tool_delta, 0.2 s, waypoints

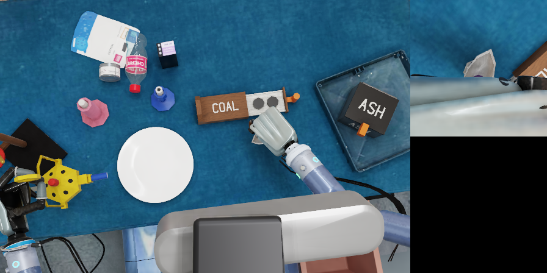R 161 1027 178, 0 100 0, -77 0 64, 16, tips -32 87 128, -30 126 130, -28 83 92, -42 84 79, -72 97 92. L -364 871 48, 69 -2 72, -72 2 69, 18, tips 16 84 122, 13 126 124, 15 85 84, 29 85 71, 58 99 87. Camera 1121, 0 99 16, 100 0 0

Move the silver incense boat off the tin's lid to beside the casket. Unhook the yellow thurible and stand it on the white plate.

R522516504499501499484t500500500 L500495503510502501482t500500500i500500500
